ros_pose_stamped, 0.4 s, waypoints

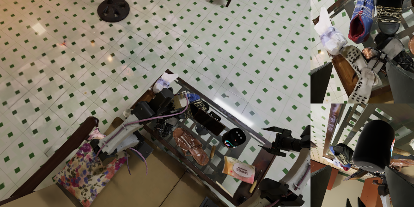R 453 -216 273, 10 39 -92, -87 -41 -27, 86. L 256 278 345, 72 -13 -68, -45 -84 -32, 86. Camera -28 130 1164, 27 23 -93, 65 -76 0
right_pose: {position: {x: 0.4531, y: -0.2158, z: 0.2726}, orientation: {x: -0.838, y: 0.506, z: 0.060, w: 0.195}}
right_gripper: {position: 0.0862}
left_pose: {position: {x: 0.2565, y: 0.2776, z: 0.3450}, orientation: {x: -0.872, y: 0.281, z: -0.398, w: 0.053}}
left_gripper: {position: 0.0865}

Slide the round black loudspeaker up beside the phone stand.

right_pose: {position: {x: 0.4549, y: -0.2272, z: 0.2569}, orientation: {x: -0.838, y: 0.510, z: 0.072, w: 0.180}}
right_gripper: {position: 0.0868}
left_pose: {position: {x: 0.2565, y: 0.2778, z: 0.3450}, orientation: {x: -0.872, y: 0.280, z: -0.398, w: 0.052}}
left_gripper: {position: 0.0870}
